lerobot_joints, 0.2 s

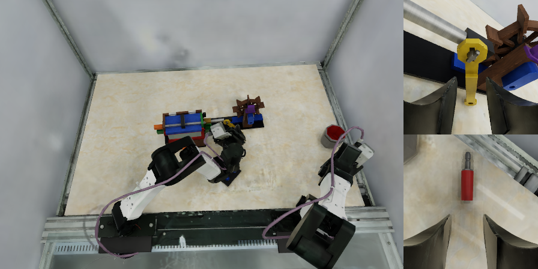R joints -37 48 16 -13 13 13, 169 -467 43, 42 -59 -69, -82 -57 -1, 41. L joints -63 135 67 63 -63 -42, 362 -97 63, 100 -1 -4, 2 -80 60, 36. Camera -194 7 963, 51 2 -86, -2 -100 -4
{"right_j1.pos": -36.6, "right_j2.pos": 48.0, "right_j3.pos": 16.1, "right_j4.pos": -13.2, "right_j5.pos": 12.6, "right_j6.pos": 13.1, "right_grip.pos": 45, "left_j1.pos": -63.4, "left_j2.pos": 135.1, "left_j3.pos": 67.1, "left_j4.pos": 62.5, "left_j5.pos": -62.7, "left_j6.pos": -41.7, "left_grip.pos": 39}

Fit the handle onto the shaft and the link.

{"right_j1.pos": -36.6, "right_j2.pos": 47.9, "right_j3.pos": 16.0, "right_j4.pos": -11.2, "right_j5.pos": 12.8, "right_j6.pos": 13.0, "right_grip.pos": 44, "left_j1.pos": -63.5, "left_j2.pos": 135.0, "left_j3.pos": 67.0, "left_j4.pos": 62.3, "left_j5.pos": -62.7, "left_j6.pos": -41.7, "left_grip.pos": 39}
